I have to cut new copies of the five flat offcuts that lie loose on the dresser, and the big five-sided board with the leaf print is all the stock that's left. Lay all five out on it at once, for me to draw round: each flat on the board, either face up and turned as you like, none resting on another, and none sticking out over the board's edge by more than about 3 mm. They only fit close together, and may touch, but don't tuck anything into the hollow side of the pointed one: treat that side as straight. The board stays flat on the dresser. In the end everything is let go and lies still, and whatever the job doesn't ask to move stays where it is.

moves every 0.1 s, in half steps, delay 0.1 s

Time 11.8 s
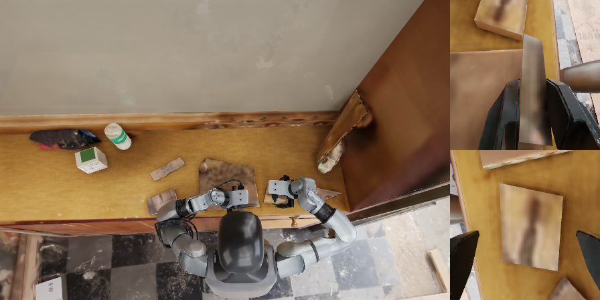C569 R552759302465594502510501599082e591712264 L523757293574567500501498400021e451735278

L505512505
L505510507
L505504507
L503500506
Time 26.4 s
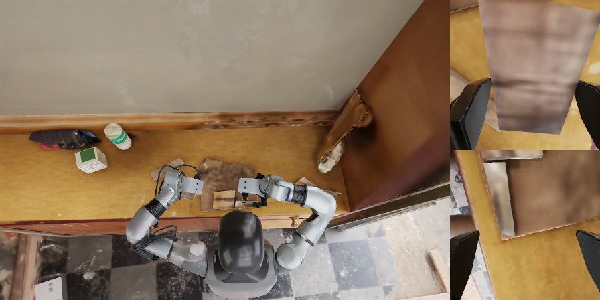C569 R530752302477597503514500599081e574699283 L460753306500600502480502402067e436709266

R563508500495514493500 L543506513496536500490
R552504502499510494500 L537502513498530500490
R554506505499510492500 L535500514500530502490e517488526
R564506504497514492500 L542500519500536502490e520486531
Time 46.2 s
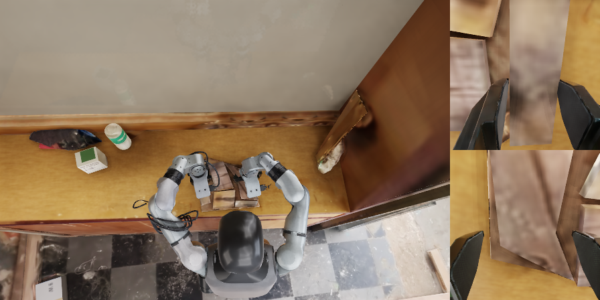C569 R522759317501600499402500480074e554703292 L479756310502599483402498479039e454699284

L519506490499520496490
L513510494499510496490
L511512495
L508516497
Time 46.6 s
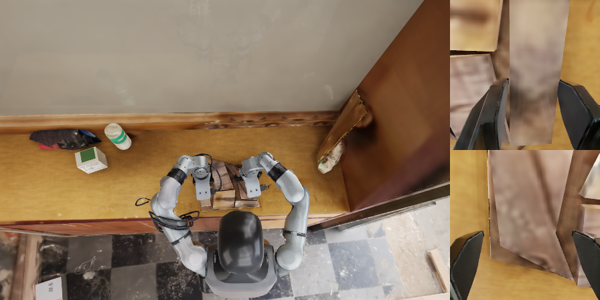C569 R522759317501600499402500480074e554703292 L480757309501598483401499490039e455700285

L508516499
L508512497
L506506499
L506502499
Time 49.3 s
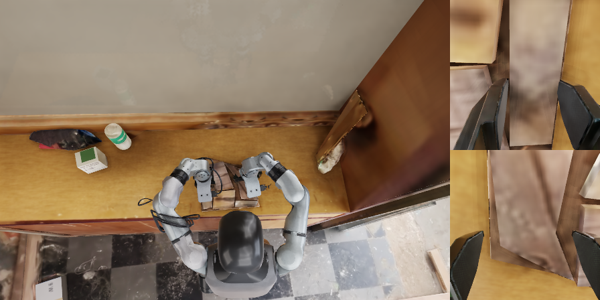C569 R522759317501600499402500480074e554703292 L482766309502598482400501490039e456704286

L498500500502502502514
L498500500500500500510
hold
hold
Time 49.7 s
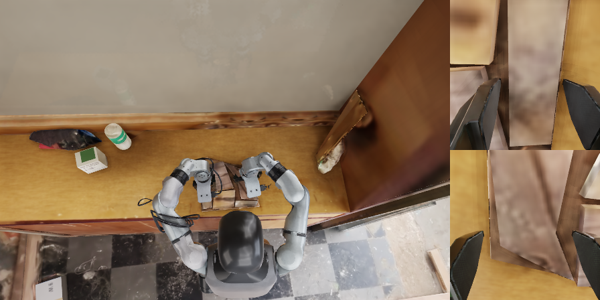C569 R522759317501600499402500480074e554703292 L481766309502598482400500491052e456704286

hold
hold
L502486500
L502474500
L502458500
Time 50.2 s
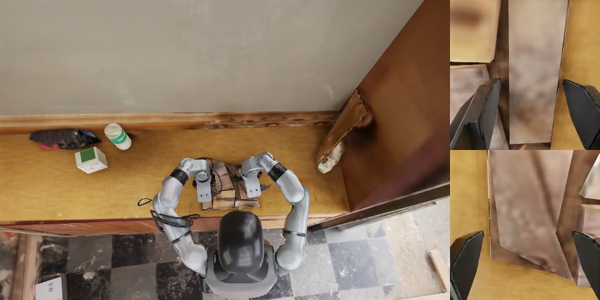C569 R522759317501600499402500480074e554703292 L482765309502598482400501490052e456703286

L500452498
L500420496
L500390496
L502420496
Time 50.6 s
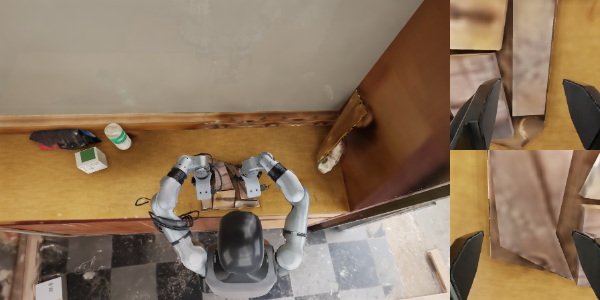C569 R522759317501600499402500480074e554703292 L481753309502599484400500490052e455699285

L500466496
L499496496
hold
hold
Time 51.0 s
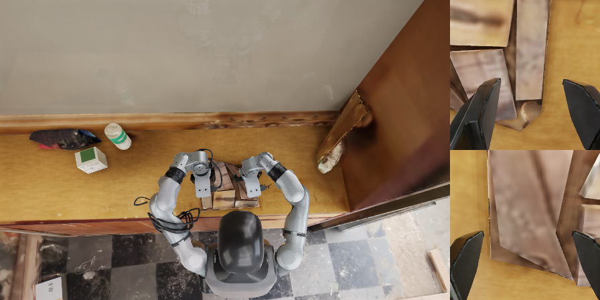C569 R522759317501600499402500480074e554702292 L482746309503598482400501490052e456695283

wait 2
R504476500 L490486497500496502500
R508452501500504500500 L479472491500492502500
R526438501500510500500 L463472485500486500500
R542442503498518500500 L452480478498482500500
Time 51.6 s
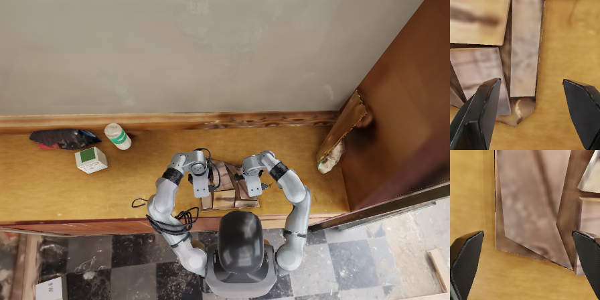C569 R524753318501600500402501481074e555700291 L479742308502599483401500487052e454693281

R550446500496518501500 L449486476498480500500e470480462
R534462498496512501500 L464492481498486502500e485480472
R534472500498514502500e512470485 L468498482498488502500
R534480502498514500500e510470487 L470504484496488500500
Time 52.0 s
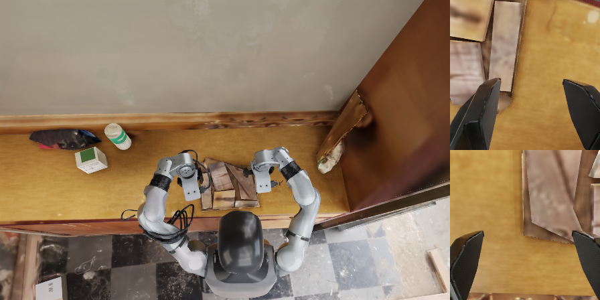C569 R531744319501600499400501491074e560695289 L471739305504599484403500476052e449690275

R540484503498516500500 L471500486498488500500
R532494502496514501500 L477500489498492502500
R526492503498510500500 L481498492498494502500
R520490502500508500500 L485500494498494502500e499492492
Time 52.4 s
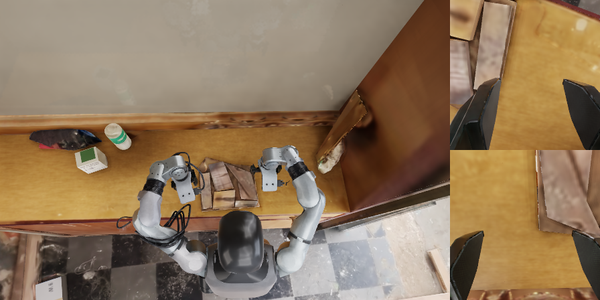C569 R537741319501600499400501499074e562691287 L466738303506599484405501469052e446690272

R518492502500506500500e497482494 L489500495e501492494
R514494502500506500500e495482493 L489502495
R514498502 L491502495498496500500
R514500500498506500500 L490500497
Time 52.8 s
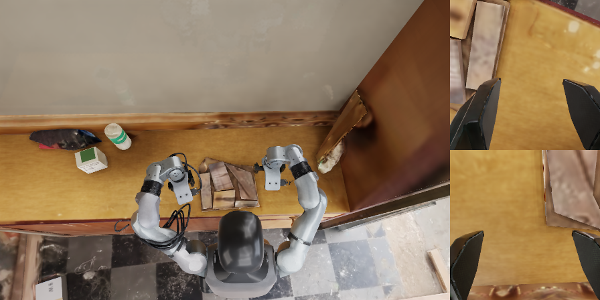C569 R540739320501600499400502502074e562688286 L464738302506598484406500467052e446689271

R514496502500506502500 L492500497500496500500
R512496501 L492502497
R506500501e492494499 L496502498
Re490494501
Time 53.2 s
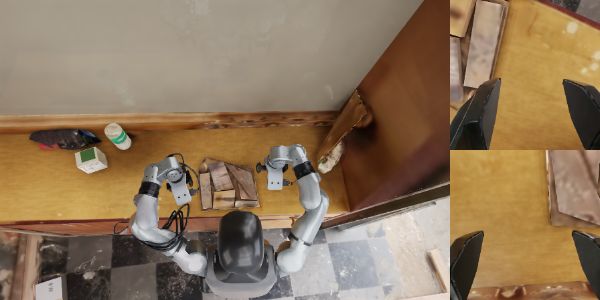C569 R542739320500600499400500505074e563688285 L463738302507598484406501465052e445690270

R504502502
R502504500
hold
hold
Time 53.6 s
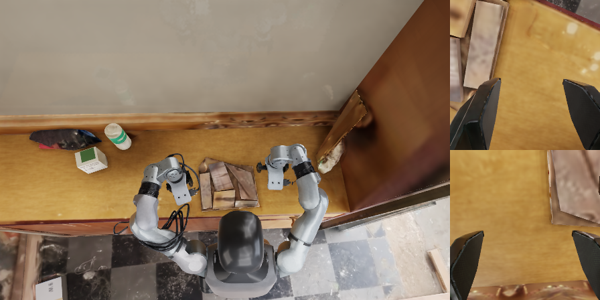C569 R542739320501600499400501505074e562687285 L463738302507598484406501465052e445690270

hold
hold
hold
hold
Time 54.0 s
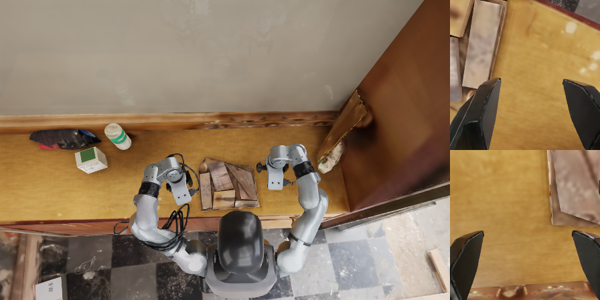C569 R542739320501600499400501505074e562687285 L463738302507599484406501465052e445690270

hold
hold
hold
hold
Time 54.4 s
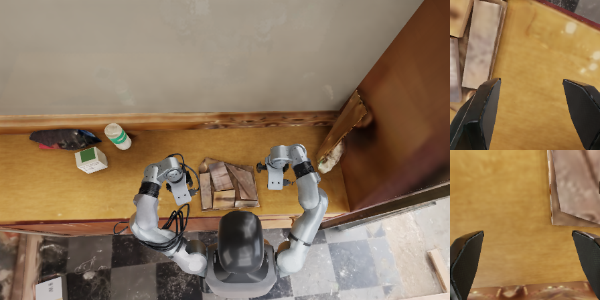C569 R542739320501600499400501505074e562687285 L463738302506598484406500465052e445690270

hold
hold
hold
hold
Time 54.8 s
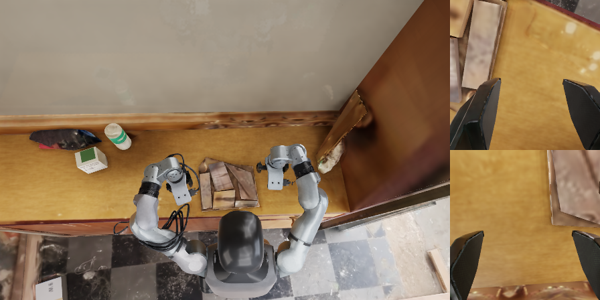C569 R542739320501600499400501505074e562687285 L463738302506598484406500465052e445690270

hold
hold
hold
hold
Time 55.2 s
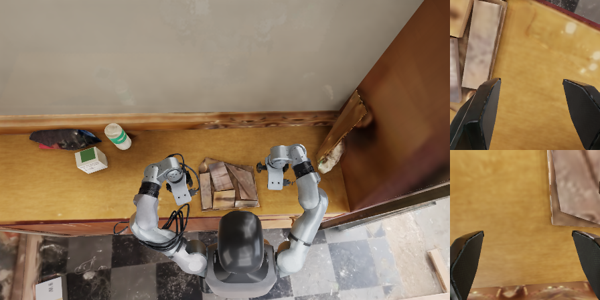C569 R542739320501600499400501505074e562687285 L463738302506598484406500465052e445690270

done
